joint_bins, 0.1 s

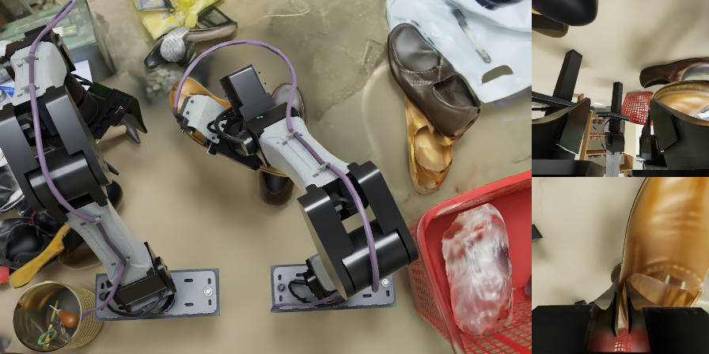R joints 26 86 42 -25 -19 -39, 237 1 208, 16 44 -89, 93 -37 -1, 8. L joints 21 114 75 -67 8 -35, 256 202 221, -22 -23 -95, 84 -54 -6, 86. Camera -80 -31 1245, 26 -1 -97, -5 -100 0

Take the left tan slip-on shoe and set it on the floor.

128 128 128 128 128 128 0 122 136 140 123 131 122 255
